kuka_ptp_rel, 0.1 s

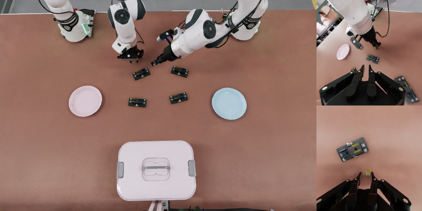R joints -56 -27 125 -146 55 152 21, 205 -148 16, 0 2 -100, 2 -100 -2, 35. L joints 5 26 -63 -133 -32 170 119, 319 -14 169, -10 -62 -78, -69 61 -39, 18. Camera 869 28 1034, -35 -3 -94, -1 100 -2

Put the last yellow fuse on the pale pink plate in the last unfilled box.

R: PTP_REL {A1 -0.16, A2 -0.07, A3 0.15, A4 0.05, A5 0.12, A6 0.02, A7 -0.12}
R: GRIP(34.6)
L: GRIP(18.0)
